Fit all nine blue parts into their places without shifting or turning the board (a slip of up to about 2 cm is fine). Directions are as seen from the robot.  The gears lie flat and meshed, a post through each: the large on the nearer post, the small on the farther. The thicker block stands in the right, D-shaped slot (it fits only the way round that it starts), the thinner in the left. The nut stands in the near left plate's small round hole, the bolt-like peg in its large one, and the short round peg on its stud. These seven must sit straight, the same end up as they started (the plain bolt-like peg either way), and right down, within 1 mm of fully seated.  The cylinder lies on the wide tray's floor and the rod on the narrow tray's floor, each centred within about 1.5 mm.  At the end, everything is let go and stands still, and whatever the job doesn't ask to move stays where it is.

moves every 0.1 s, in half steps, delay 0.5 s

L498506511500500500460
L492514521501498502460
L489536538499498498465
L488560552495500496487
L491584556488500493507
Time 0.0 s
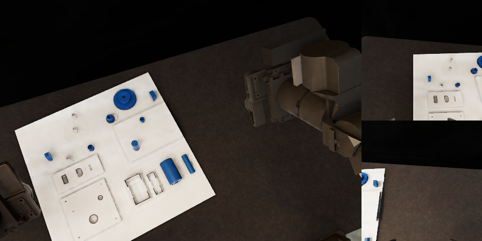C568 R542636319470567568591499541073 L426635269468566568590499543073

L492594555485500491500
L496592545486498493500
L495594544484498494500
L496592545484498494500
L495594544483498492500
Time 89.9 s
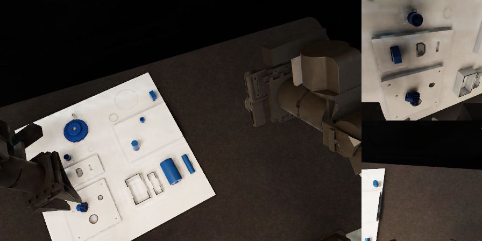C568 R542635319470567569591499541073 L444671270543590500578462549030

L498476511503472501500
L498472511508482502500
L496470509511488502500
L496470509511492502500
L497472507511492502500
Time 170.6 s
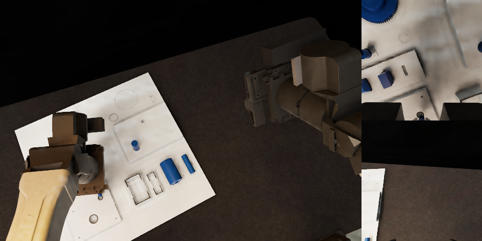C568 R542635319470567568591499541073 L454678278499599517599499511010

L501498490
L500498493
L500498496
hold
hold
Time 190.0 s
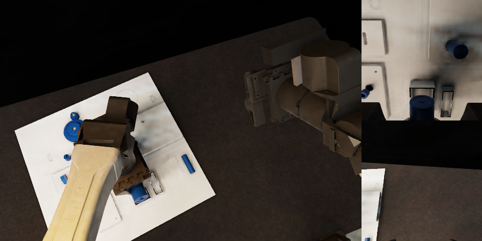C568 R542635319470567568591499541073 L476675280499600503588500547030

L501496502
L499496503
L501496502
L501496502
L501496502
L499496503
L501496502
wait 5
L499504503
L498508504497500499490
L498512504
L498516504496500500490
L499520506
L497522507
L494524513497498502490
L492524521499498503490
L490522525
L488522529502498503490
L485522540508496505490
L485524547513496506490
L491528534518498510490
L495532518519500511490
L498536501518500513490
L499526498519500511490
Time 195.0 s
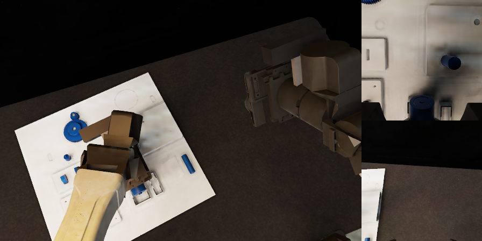C568 R542635319470567568591499541073 L475678284491597524588497547030

L501504490497500499490
L500500493
L500494493500500500490
L500488496502500499490
L500482496
L499476498506500498490
L500474496
L500474493503500498490
L501478487495500496490
L503484482487500494490
L505482482482502490490
L509478487481502489490
L507482493479502490490
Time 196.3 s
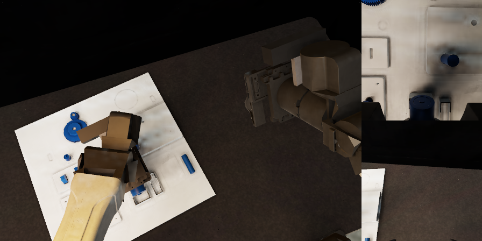C568 R542635319470567568591499541073 L475675283491596526588496547030

L504492491476500489490
L500498493479500492490
L500498496481500493490
L499500498487502494490
L497502499492502495490
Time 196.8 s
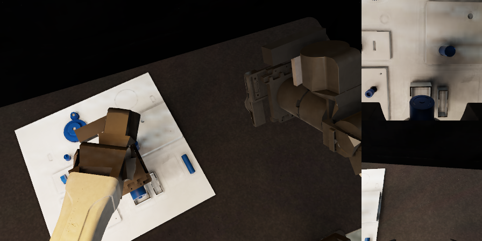C568 R542635319470567568591499541073 L476670280495598520588496546030

L496504500493502497490
L497506502
L496506505
L497506507
L497506507
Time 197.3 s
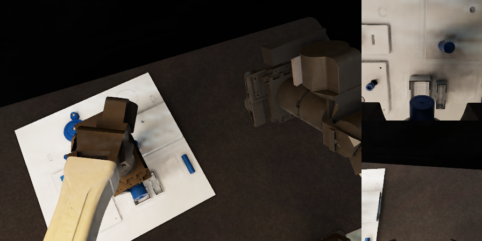C568 R542635319470567568591499541073 L477668280498599511588497547030

L499502506
hold
hold
hold
hold
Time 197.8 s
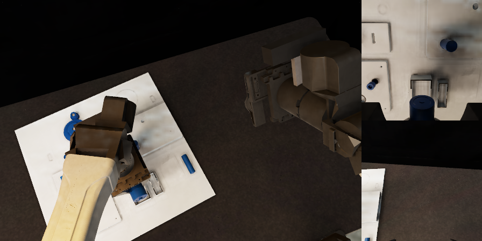C568 R542635319470567568591499541073 L476669279498600509588497547030

hold
L500510500498498501490
L497518499496498500490
L497522499494498502490
L498522501494498502490
L500520500
L498518501496498500490
L499518503
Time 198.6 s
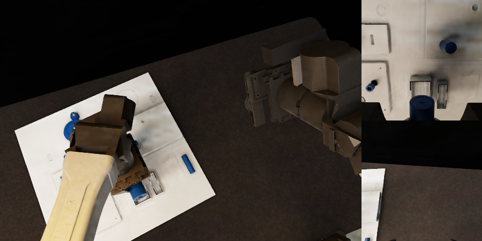C568 R542635319470567568591499541073 L476669280499600509588497547030

L499516503
L499510503
L500504504
L500504504
L500504504
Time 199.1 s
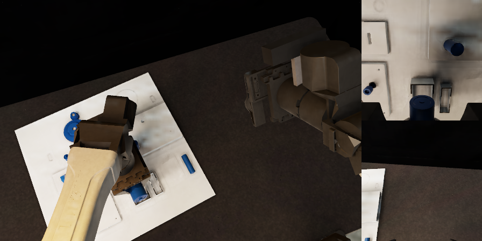C568 R542635319470567568591499541073 L476673279498600505588499547030

L500504504
L502504503
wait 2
L501502497
L500502496
L500502496
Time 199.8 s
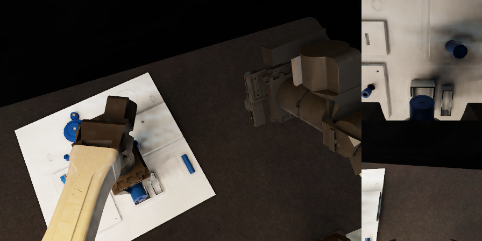C568 R542635319470567568591499541073 L476674280498600504588500547030

L500502496
hold
hold
hold
hold
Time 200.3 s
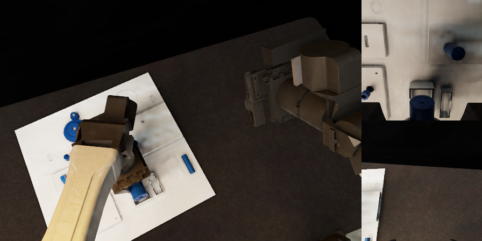C568 R542635319470567568591499541073 L476674280498600505588499547030

L502504499497502499490
L503510501
L503514501496502500490
L503518501494502502490
L501516502
L500512504
L497506514501500502490
L492504521505500504490
L491502527507498503490
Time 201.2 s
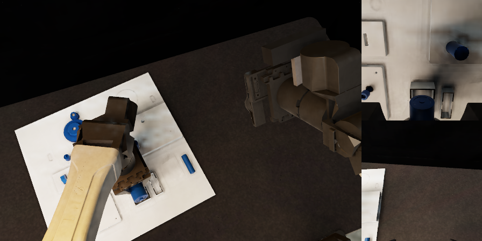C568 R542635319470567568591499541073 L476676280498600502588500547030

L488496534511498502490
L488496544517498504490
L487496551520498506490
L493500540525500510490
L495504534532502513490
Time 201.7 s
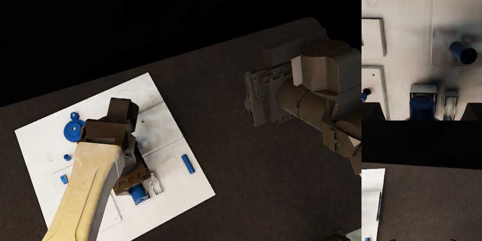C568 R542635319470567568591499541073 L476678280498600500588502547030

L496508531536502515490
L493498530537500517490
L491492527530500514490
L493494519523500514490
L495496515518500510490
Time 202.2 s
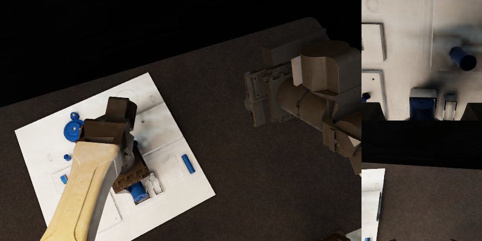C568 R542635319470567568591499541073 L476680281498600503588500548030

L495496515514500510490
L495500510510500508490
L495502508507500507490
L495502508506500506490
L495502508506500506490
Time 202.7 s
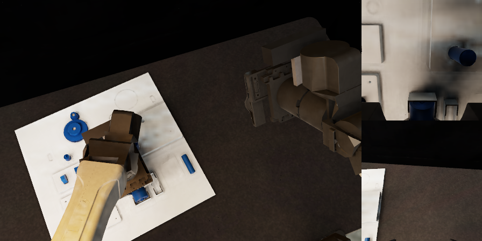C568 R542635319470567568591499541073 L476682281494599515588498548030

L495502508506500506490
L495502508506500506490
L495502508506500506490
L495502508504500507490
L496502509504500507490
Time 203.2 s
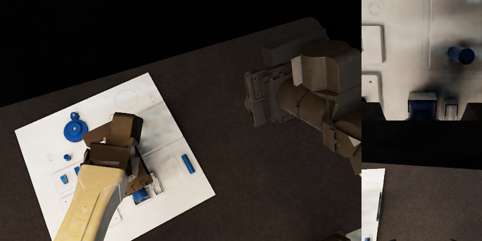C568 R542635319470567568591499541073 L476682281493598516588498548030

L495502508504500507490
R512504500497504499500 L498500504502500503490
R522506498497508499500 L497496499500500500490
R542512499494514499500 L497496499500500500514
R560516497493520500500 L500494500500500500512
R578522495490526499500 L502488499503502501512
R587526492488528500500 L497482495504502502500
R564520492490522499500 L496480493
R556520490491520501500 L497462495509502504500
R553518490491518501500 L495444496514502503500
R551518491491518501500 L496428498520502501500
R548516490493516500500 L499422498523502502500
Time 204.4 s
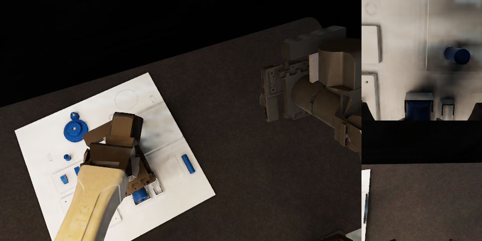C568 R552637320479568570596499529073 L477682281495598517588496548043

R524514489494508502500 L509438499515502502500
R510512489 L519458500509500504500
R502510489 L541476505500498504500
R500508488 L564480511
R500508488 L582482524499500503483
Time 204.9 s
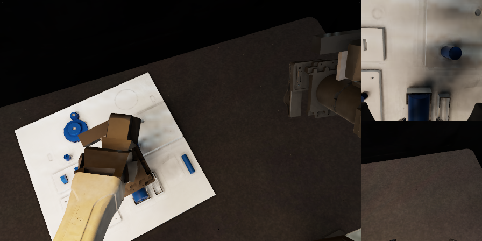C568 R564639321490571570599499515073 L477676281495597523588493548043

R500508488 L583490525498500504483
R501508490 L573496522494498506495
R500504493 L572498523496498505506
L567498523498500504500
L563500524
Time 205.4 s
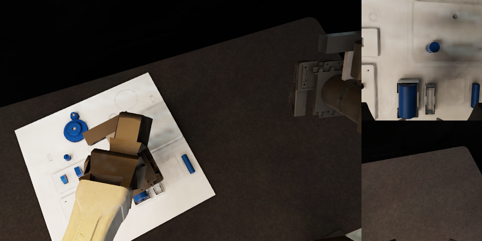C568 R566640321492571570599499512073 L483670282496596527588491547037

L544498517
L533506510497502507500
L524514508495502508500
L523518509495504508500
L521518508497504507500
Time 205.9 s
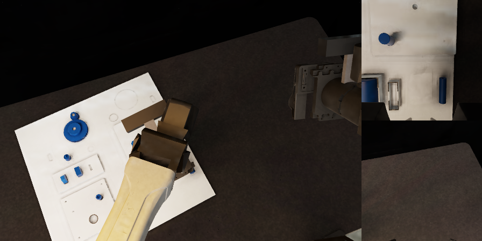C568 R566641320491572568599500513073 L501670288496597526589491545026

L518512505498504504500
L515506505
L514504507500502504500
L514508507
L517510508500504504500
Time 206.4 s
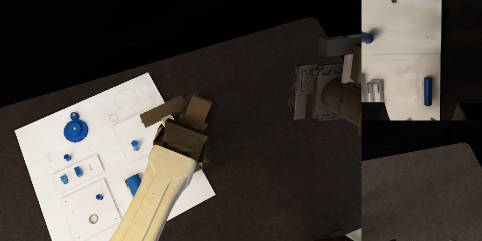C568 R566641320491572568599500512073 L506674290495597523589494545026

L513510506
L512504507
L508498509
L508494509
L508494509
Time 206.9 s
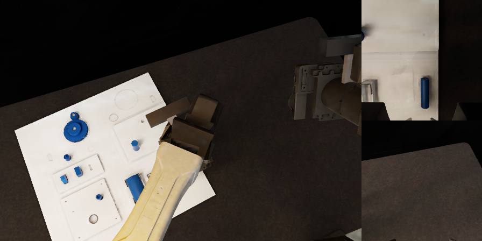C568 R566641320491572568599500512073 L508677290494598521590496544026

L508494509
L508494509
L507496507
L504498502
hold
hold
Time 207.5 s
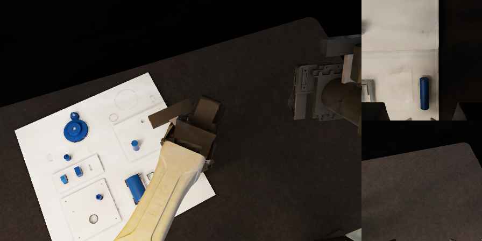C568 R566641320491572568599500512073 L508678290494598520590497544026

hold
hold
hold
L494506509497498499500
L489514519497496499500
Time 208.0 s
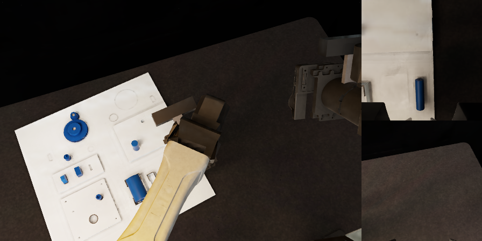C568 R566641320491572568599500512073 L509677291493597522590497543026

L484520527497494499500
L482524524497494499500
L478520521497492499500
L479514518500494500500
L486506516
L491508513500496500500
L491512513
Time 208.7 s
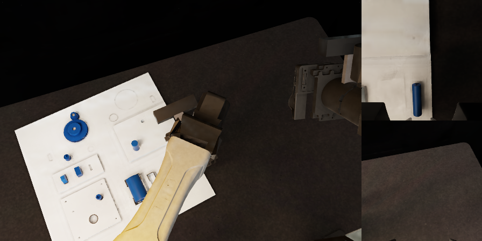C568 R566641320491572568599500512073 L509680294492597521590498544026

L489518509
L488520508497496499500
L488514508
L490512506
L493504507
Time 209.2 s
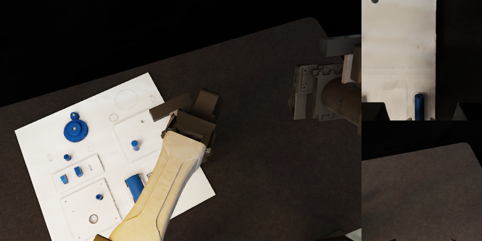C568 R566641320491572568599500512073 L508682296491598520589499546026

L494500509
L494500509
L494500509
L495500508
L499500506
